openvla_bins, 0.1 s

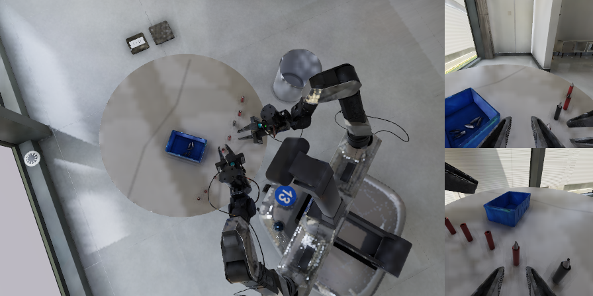R 74 -52 1049, -81 20 55, -11 -97 19, 25. L 4 2 970, -34 -72 60, 92 -38 7, 22. Camera 1508, 0 -19 -98

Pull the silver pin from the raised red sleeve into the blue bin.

128 128 128 128 128 128 71 127 128 127 128 128 128 57
